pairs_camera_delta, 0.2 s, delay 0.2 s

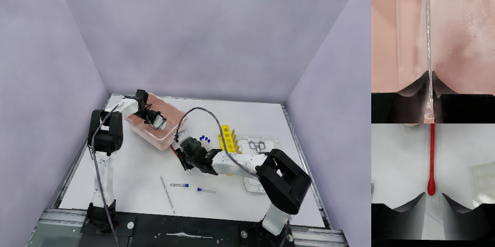R 0 174 863, -39 1 92, 83 -44 36, 26. L -144 -6 1033, 63 38 68, -42 90 -12, 6. Camera 835, 0 -63 -78

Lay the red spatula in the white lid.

R: grip=-1 | L: position x=-2 y=+2 z=+3 rotation rx=-1.1 ry=+1.0 rz=-1.5 grip=+16
